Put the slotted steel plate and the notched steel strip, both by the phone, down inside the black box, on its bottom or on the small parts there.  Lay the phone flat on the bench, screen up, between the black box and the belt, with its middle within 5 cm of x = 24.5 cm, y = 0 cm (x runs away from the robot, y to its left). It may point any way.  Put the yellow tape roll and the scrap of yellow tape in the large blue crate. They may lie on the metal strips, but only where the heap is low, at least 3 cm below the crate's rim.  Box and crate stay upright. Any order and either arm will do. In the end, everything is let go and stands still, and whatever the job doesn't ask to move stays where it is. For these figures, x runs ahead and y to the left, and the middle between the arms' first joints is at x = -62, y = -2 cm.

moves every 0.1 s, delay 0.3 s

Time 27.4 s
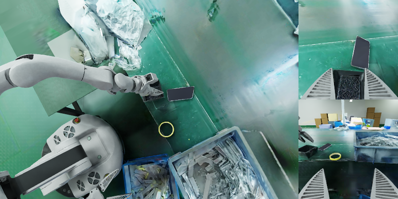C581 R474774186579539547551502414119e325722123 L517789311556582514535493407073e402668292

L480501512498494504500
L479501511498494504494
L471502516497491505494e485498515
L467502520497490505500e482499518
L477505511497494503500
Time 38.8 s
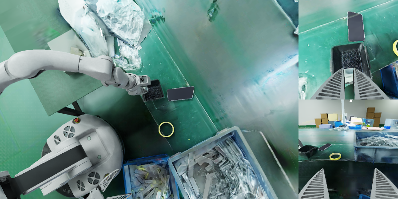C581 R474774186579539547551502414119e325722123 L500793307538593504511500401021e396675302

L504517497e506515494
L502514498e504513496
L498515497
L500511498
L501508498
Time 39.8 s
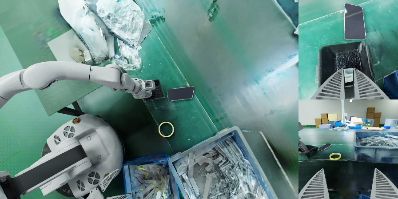C581 R474774186579539547551502414119e325722123 L505806305537593504511500401021e403684295

L500502499
L500502499
L499502499
L499502499
L499502499
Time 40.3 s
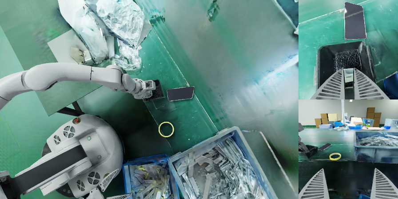C581 R474774186579539547551502414119e325722123 L506807305537593504511500401021e404685294

L499502499
L499502499
L499502499
L499502499
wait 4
L500500500500500500514
L500500500500500500513
L500500500500500500511
hold
hold
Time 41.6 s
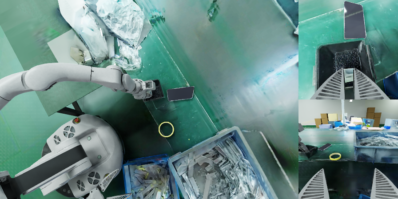C581 R474774186579539547551502414119e325722123 L506808305537593504511499401026e404685294

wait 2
L497488500
L493476499
L486460504
L479452508
L478465515499493501500
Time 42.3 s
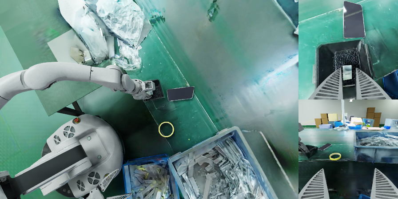C581 R474774186579539547551502414119e325722123 L505806304537593504511499401031e402684295

L479481519498486502500
L476493523498483503500e483506516
L475497526498482503500e481508517
L479506517498489503500
L481503516499489502500
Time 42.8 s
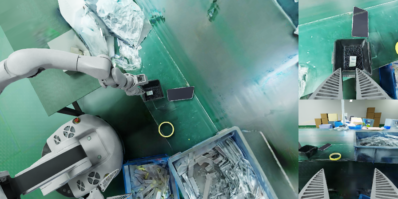C581 R474774186579539547551502414119e325722123 L495791309535594506524498403031e392676306

L477500520498485502500
L483500518498489502500
L481501518498488502500
L475501522498484503500
L482501518499489502500e493488502
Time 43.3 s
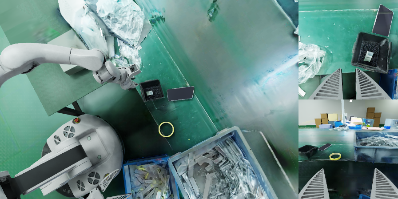C581 R474774186579539547551502414119e325722123 L484791318528595511546496411031e385678311

L482501517499489502500e495486501
L484490521498485500500
L487494518499489500500
L483498519499489502500
L477499521498485503500e494491502
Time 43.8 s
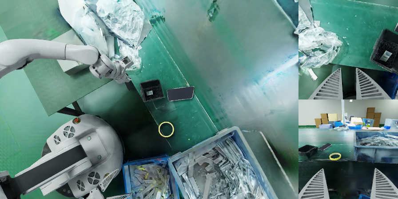C581 R474774186579539547551502414119e325722123 L472793327520597513565496424031e381676314

L484498519499488501500e496488500
L489492519499488500500
L482494520498484501500
L485498518499489502500
L487503514499489502496
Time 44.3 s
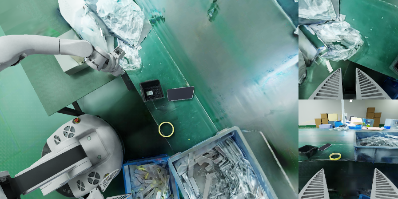C581 R474774186579539547551502414119e325722123 L462793335513598514580498441031e377673315

L483509514497485502500
L487516514497486501500
L490522510496489501500
L490526505496491501500
L490524503497493502500
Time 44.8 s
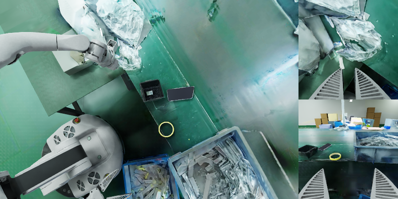C581 R474774186579539547551502414119e325722123 L453796343506599512592499462028e376674316

L492515502498496502500
L496512501498497501500
L499511500
L497512499
L500509498
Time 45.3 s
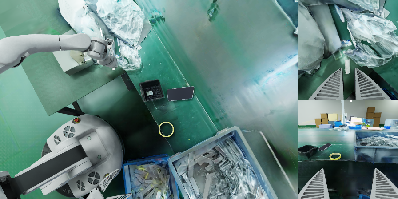C581 R474774186579539547551502414119e325722123 L449806345504600508596499473028e377680316

L501507499499499500500
L500506500
L500506499
L501506499
L501505499
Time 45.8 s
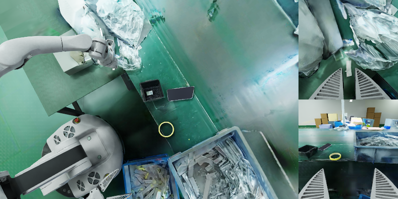C581 R474774186579539547551502414119e325722123 L448811346503600507597499476028e379683316

L501503499
Le498505501
Le498505501
L497502501
L498501501
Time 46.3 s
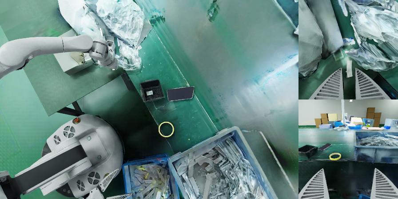C581 R474774186579539547551502414119e325722123 L449813345503600507597499476028e379685316

hold
hold
L499501501
L499503501
L500502501
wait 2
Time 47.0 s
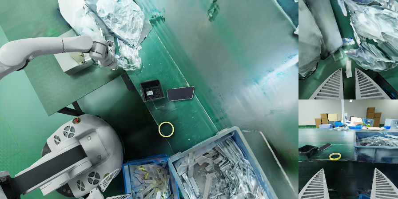C581 R474774186579539547551502414119e325722123 L448814345503600507597499476028e379686316

hold
hold
hold
L501500500
L500501500
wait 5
L500501500
hold
hold
hold
hold
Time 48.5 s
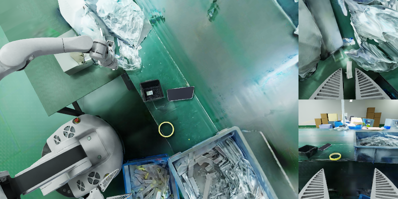C581 R474774186579539547551502414119e325722123 L448814346503600507597499475028e379686316

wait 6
L500501500
hold
hold
hold
hold
hold
L500501500500499500495
L500501500500499500495
L500501500499499500495
L501501499499500500495
L501501499500500500495
L501500498500500500495
L501499499500500500495
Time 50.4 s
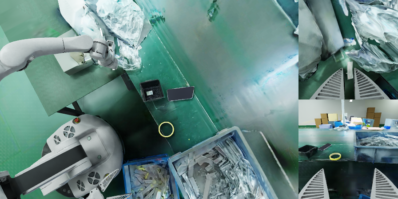C581 R474774186579539547551502414119e325722123 L448815346502600507597499476021e379687316

L501499499500500500495
L501500499500500499495
L501500499500499499495
L501499499500499500507
hold
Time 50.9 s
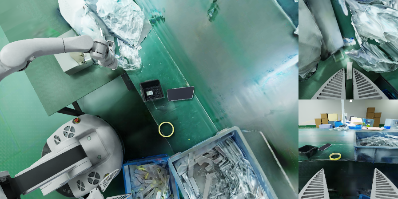C581 R474774186579539547551502414119e325722123 L448815346502600507597500476016e379687316

hold
hold
hold
hold
hold
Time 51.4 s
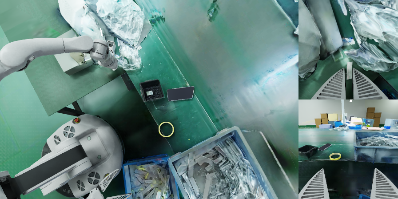C581 R474774186579539547551502414119e325722123 L448815345503600507597499476016e379686316

L500487501
L500474501
L509470502501506497500
L513474503502511496500
L515482503503516495500
L518485501503518494500
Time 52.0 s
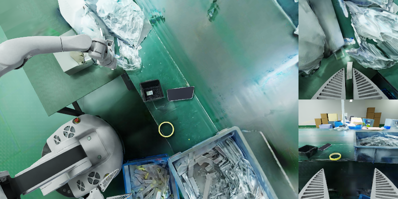C581 R474774186579539547551502414119e325722123 L448809345503600507597499475016e378683316

L517487500503518494500
L518487500503518494500
L518487500503518494500
L518486499503518494500
L518487498503518494500
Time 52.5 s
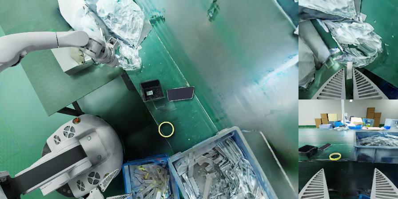C581 R474774186579539547551502414119e325722123 L456801347514598510585493448016e375678317

L518487496503519494500
L519488492502519495500
L520489489502518495500
L522490485503518495500
L524491480503518494500
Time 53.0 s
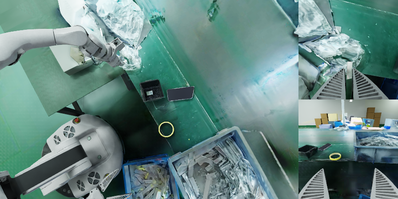C581 R474774186579539547551502414119e325722123 L466796347528596509563489423016e375675317

L525493474503517495500
L525495472502516495500
L521495477502512496500e501505500
L520496477502512496500e501506501
L516504473502514497500
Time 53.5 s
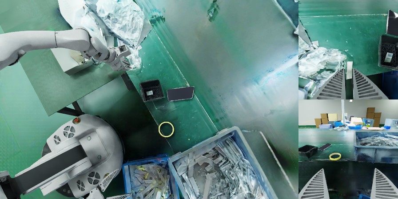C581 R474774186579539547551502414119e325722123 L477792338538592504535489407016e376674316

L515502475501512497500
L520498474501512497500
L522499472502514496500
L519499476502511496500
L518500475502512497500
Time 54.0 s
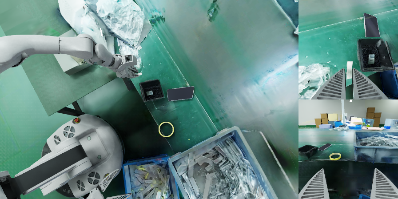C581 R474774186579539547551502414119e325722123 L488790327545589498513491401016e378675316

L521500472503514496500
L519499476502511497500e508507497
L518504477501512497500e509510496
L516513477502515497500
L519521481501509498500
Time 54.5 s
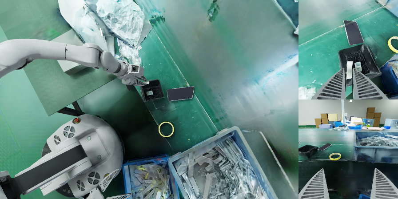C581 R474774186579539547551502414119e325722123 L500788315551586492491496401016e383676313

L519524486
L514526489
L511522490
L505513493
L503512495
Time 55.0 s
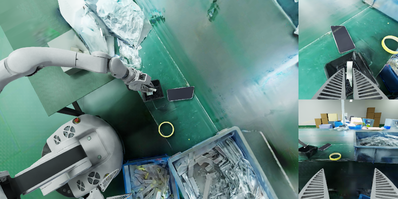C581 R474774186579539547551502414119e325722123 L509796307552584486477498403016e391682308

L504512498
L504513497
L503511497
L502509497
L501508498
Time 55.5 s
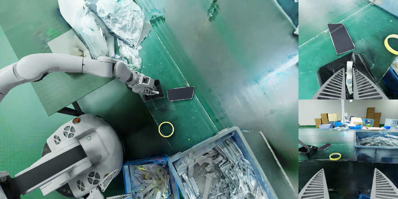C581 R474774186579539547551502414119e325722123 L513802305552584486477498403016e396686304

L501507498
L501507498
L502507498
L501506498
L500503498e498505502
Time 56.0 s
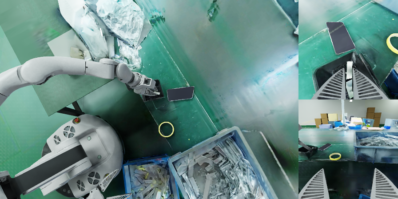C581 R474774186579539547551502414119e325722123 L514805304552584486477498403016e398689301

L499502499e497504503
L494506500
L495504501
L497502500
L497502500
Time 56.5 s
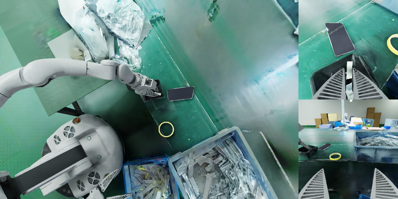C581 R474774186579539547551502414119e325722123 L515806304553584486476498403016e399691300

L497502500
L497502500
L497502500
L497502499
L498502499
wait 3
R504500503498497502500 L500501500500500500514
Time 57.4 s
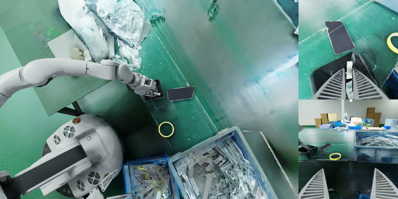C581 R474774186579539547551502414119e326723123 L515807304552584486476498403016e398691301

R509500507496495504500 L500501500500500500511
R515498514494492507500 L495490502500500500506
R520497518492489508500 L491479503
R521494519493489507500e592584501 L488468506
R521492519494489507500e607574507 L486464506
R519492517494491505500e600548500 L486466506
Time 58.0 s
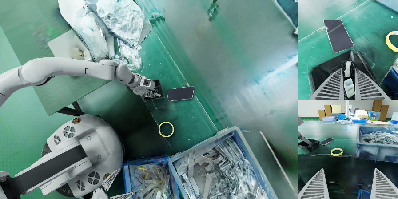C581 R477776188571550550557500418119e337736121 L513806303551585485476498403026e396690303

R522492517495489503500 L486471505501493499521
R517496508494494504500 L492483503501493499521
R520498509491493507500e613470451 L488488501500492500511e480502513
R524499515488489510500e632453457 L485487500500486499526e476507515
R533498518485486512500e645432463 L478495499500483500525
